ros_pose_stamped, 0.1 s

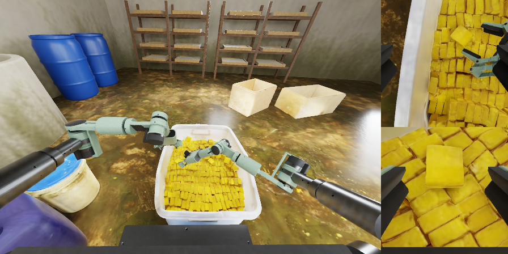R 682 35 283, 37 56 -74, 84 -54 2, 62. L 624 105 473, 42 2 -91, 8 -100 1, 74. Base. Camera 102 -2 1027, 79 -2 -61, -1 -100 2
right_pose: {position: {x: 0.6820, y: 0.0351, z: 0.2832}, orientation: {x: -0.816, y: -0.453, z: -0.320, w: 0.164}}
right_gripper: {position: 0.0618}
left_pose: {position: {x: 0.6240, y: 0.1049, z: 0.4733}, orientation: {x: -0.975, y: -0.038, z: -0.217, w: 0.003}}
left_gripper: {position: 0.0737}
base: {forward: 0.0000, left: 0.0000, turn_left: 0.000}

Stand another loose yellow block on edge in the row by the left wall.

right_pose: {position: {x: 0.6823, y: 0.0399, z: 0.2653}, orientation: {x: -0.814, y: -0.456, z: -0.317, w: 0.169}}
right_gripper: {position: 0.0562}
left_pose: {position: {x: 0.6240, y: 0.1048, z: 0.4734}, orientation: {x: -0.975, y: -0.039, z: -0.218, w: 0.003}}
left_gripper: {position: 0.0754}
